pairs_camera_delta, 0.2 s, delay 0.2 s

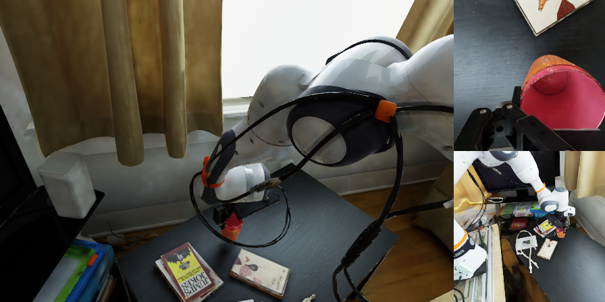R 17 243 945, -8 80 60, -83 28 -48, 77. Camera 872, 6 -80 -60

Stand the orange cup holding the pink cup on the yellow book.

position x=-84 y=+31 z=-83 rotation rx=+0.1 ry=-2.9 rz=-4.0 grip=-40
